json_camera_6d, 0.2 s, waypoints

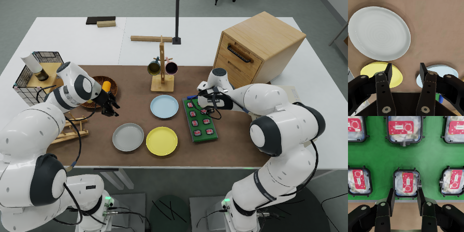R 209 -33 1204, -2 53 85, -18 -83 52, 37. L -308 -27 1028, 39 49 78, -2 -84 54, 49. Camera 1037, 2 -53 -85
{"right": {"position": [0.209, -0.033, 1.204], "rotation": [-0.984, 0.142, -0.107, -0.177, -0.835, 0.522], "gripper": 0.037}, "left": {"position": [-0.308, -0.027, 1.028], "rotation": [-0.921, 0.229, 0.316, -0.024, -0.842, 0.540], "gripper": 0.049}}

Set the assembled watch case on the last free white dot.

{"right": {"position": [0.209, -0.033, 1.204], "rotation": [-0.984, 0.142, -0.107, -0.177, -0.835, 0.522], "gripper": 0.050}, "left": {"position": [-0.308, -0.027, 1.028], "rotation": [-0.920, 0.231, 0.315, -0.026, -0.841, 0.540], "gripper": 0.048}}
